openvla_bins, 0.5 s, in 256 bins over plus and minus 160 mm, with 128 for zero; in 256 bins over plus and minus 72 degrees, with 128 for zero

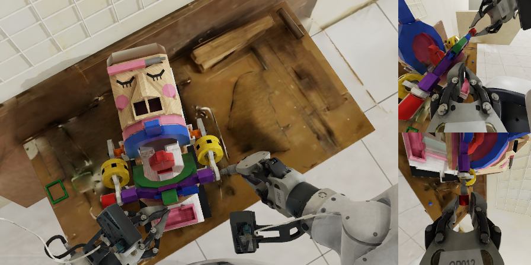R 82 60 898, -64 -37 67, -14 -80 -58, 23. L -55 135 897, 75 -57 33, 64 74 -20, 0. Camera 1114, 0 -26 -97

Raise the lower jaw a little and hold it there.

118 130 126 128 128 128 17 128 128 128 128 128 128 0
